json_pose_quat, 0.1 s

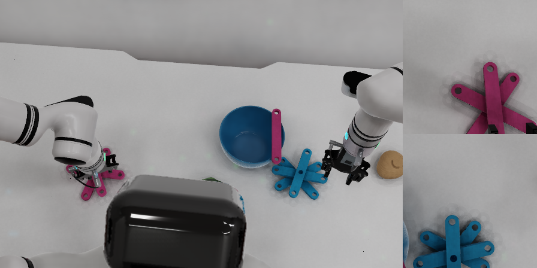R 359 -276 111, -1 1 -100, -28 -96 0, 39. L 338 225 70, 24 11 -97, 44 -90 1, 38. Camera -74 -33 1055, 47 4 -88, 9 -100 0
{"right": {"position": [0.359, -0.276, 0.111], "rotation": [0.002, -0.990, 0.142, 0.003], "gripper": 0.039}, "left": {"position": [0.338, 0.225, 0.070], "rotation": [0.026, -0.966, -0.225, -0.129], "gripper": 0.038}}

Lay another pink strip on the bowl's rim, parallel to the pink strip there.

{"right": {"gripper": 0.038}, "left": {"position": [0.337, 0.233, 0.069], "rotation": [0.029, -0.965, -0.227, -0.130], "gripper": 0.039}}
